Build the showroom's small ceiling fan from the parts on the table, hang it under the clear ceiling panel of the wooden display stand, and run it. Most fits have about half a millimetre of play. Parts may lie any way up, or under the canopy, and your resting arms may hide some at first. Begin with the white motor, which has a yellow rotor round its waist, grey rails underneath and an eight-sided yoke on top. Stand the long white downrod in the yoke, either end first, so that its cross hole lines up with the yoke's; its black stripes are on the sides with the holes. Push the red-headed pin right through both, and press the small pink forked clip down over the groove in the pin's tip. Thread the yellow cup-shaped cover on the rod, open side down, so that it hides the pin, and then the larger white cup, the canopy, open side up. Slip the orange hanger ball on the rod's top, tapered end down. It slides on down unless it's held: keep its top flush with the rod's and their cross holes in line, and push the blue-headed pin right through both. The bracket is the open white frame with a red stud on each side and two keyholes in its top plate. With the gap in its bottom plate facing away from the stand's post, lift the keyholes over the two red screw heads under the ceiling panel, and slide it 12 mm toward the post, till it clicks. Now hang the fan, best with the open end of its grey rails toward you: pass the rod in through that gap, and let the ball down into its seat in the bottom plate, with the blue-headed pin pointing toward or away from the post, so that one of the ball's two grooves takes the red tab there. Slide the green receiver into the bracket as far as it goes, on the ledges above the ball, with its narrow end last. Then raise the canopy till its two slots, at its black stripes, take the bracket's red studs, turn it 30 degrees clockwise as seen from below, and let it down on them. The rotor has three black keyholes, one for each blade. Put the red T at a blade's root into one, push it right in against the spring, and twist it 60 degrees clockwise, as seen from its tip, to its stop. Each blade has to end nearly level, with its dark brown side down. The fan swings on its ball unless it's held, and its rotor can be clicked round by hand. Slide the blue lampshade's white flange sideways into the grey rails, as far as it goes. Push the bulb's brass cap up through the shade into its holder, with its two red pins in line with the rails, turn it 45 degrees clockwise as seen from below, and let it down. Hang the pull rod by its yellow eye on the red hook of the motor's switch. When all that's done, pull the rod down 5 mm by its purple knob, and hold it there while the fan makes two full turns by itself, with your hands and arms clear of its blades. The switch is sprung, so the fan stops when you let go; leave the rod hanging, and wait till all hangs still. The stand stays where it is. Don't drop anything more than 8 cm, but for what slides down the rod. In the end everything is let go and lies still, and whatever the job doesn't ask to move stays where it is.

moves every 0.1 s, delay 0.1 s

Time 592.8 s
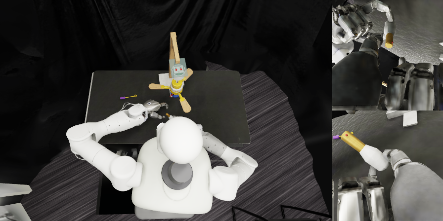C570 R513797346454514588577458547026e612761267 L499782351556583492528490595062e402717291

L500500501500500500524
L500500500500500500510
hold
hold
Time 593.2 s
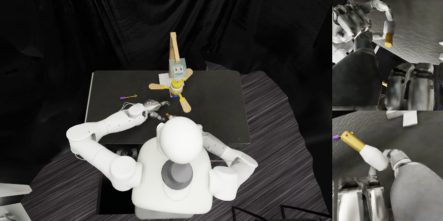C570 R513797346454514588577458547026e612761267 L499782351556583492528490595092e402716291

hold
L495491509502500501500e499495500
L483469530505499502500e496484500
L470441550508497503500e493472498
L463418556510496503500e491466495
L463409548510497502500e491467491
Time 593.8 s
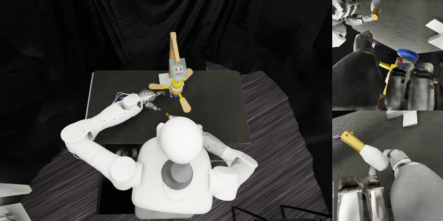C570 R513797346454514588577458547026e612761267 L490763366553585500527483595092e400708291

L468418533508497500500e493474489
L479446517505498499500e495484492
L492479505e498494496
L499497500
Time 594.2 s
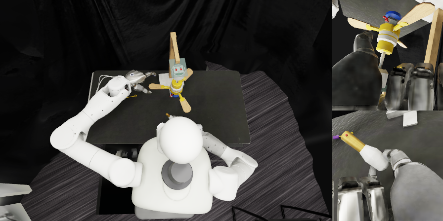C570 R513797346454514588577458547026e612761267 L478735378552585510523474594092e398699287

hold
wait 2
L503502503499500500500e503501505
L514509509496501500500e510502517
L528516514492503500500e521502531
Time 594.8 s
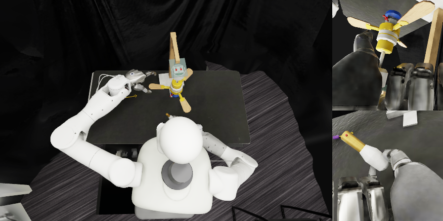C570 R513797346454514588577458547026e612761267 L480735379552585509524476594092e399699290

L540520516490504501500e530502540
L548521515489505502500e538502542
L550521513489505503500e543501540
L548518509491505503500e542499534
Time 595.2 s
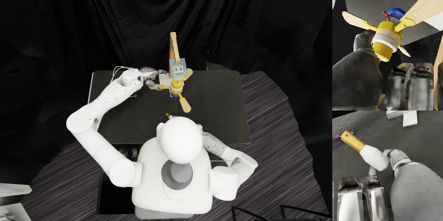C570 R513797346454514588577458547026e612761267 L496744387551586493529491595092e411699305

L539513505494504503500e535498524
L524507501497503502500e522499513
L510502500e508500505
hold
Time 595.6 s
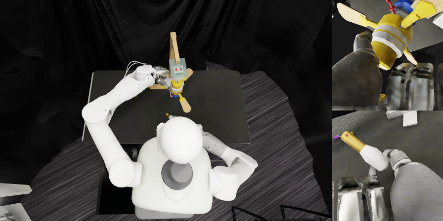C570 R513797346454514588577458547026e612761267 L509749389547587483534500594092e424699315

hold
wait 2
L502502499
L504504497
L505505497
